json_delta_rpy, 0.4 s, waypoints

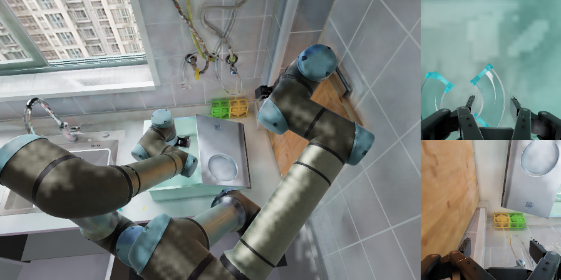R 376 -267 637, 49 1 -87, 0 100 1, 88. L 391 114 245, 0 0 -100, -97 23 0, 56. Camera -171 -22 1266, 54 -3 -84, -9 -100 -2

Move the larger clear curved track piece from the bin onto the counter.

{"left": {"position": {"x": -0.5, "y": -0.8, "z": -19.5}, "rotation": {"roll": 0.0, "pitch": 0.0, "yaw": 0.3}, "grip": 0.18}}
